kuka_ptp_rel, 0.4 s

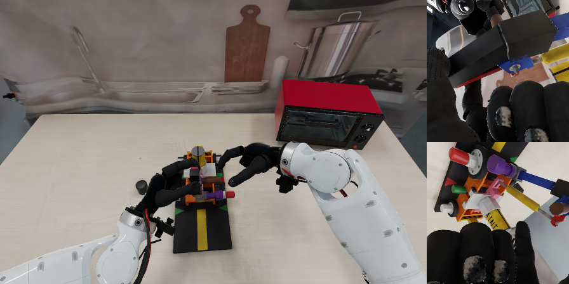R joints -78 -65 76 -100 -28 -11 48, 431 -51 205, -44 80 -40, -89 -32 34, 58, tips -28 -116 198, -19 -198 197, -4 -127 90, 6 -125 86, 10 -127 69. L joints 61 -41 -10 -102 -7 -20 56, 396 32 259, 2 -97 26, 100 2 1, 27, tips -25 140 190, -21 171 182, -11 134 94, -1 132 79, 10 126 67. Camera 93 -15 699, 68 1 -73, 0 -100 -2

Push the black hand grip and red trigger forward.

R: GRIP(60.5)
L: PTP_REL {A1 -0.04, A2 -0.03, A3 -0.01, A4 -0.10, A5 -0.05, A6 -0.03, A7 -0.04}
L: GRIP(11.7)
